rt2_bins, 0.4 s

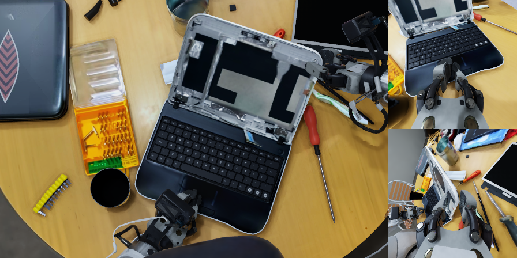R 481 -322 148, 60 62 -51, 33 -77 -55, 27. L 291 -40 43, 59 -71 -39, -78 -63 -4, 0. Camera 177 -14 1248, 21 -5 -98, -22 -97 0

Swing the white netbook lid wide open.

0 130 125 125 131 134 126 197 127 128 126 129 129 128 255
